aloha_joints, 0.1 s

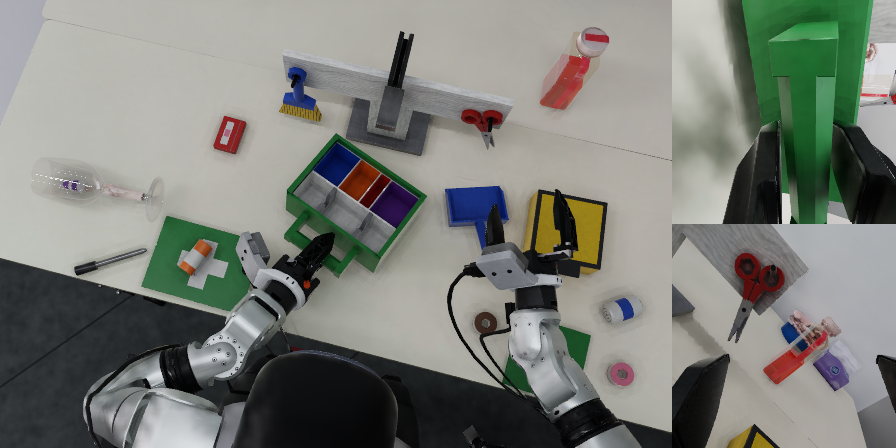R joints -23 -74 37 -22 24 3 -29, 355 -177 159, 96 27 0, 19 -68 71, 80. L joints -7 40 -43 -35 -107 -30 32, 270 62 53, 85 -35 -40, 35 -20 92, 23. Camera 74 -2 940, 25 6 -97, 24 -97 0
[-0.126, 0.691, -0.754, -0.617, -1.871, -0.532, 0.552, 0.28, -0.397, -1.300, 0.644, -0.381, 0.426, 0.060, -0.498, 0.98]

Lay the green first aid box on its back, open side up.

[-0.058, 0.649, -0.700, -0.588, -1.850, -0.456, 0.518, 0.27, -0.397, -1.300, 0.644, -0.381, 0.426, 0.060, -0.498, 1.00]
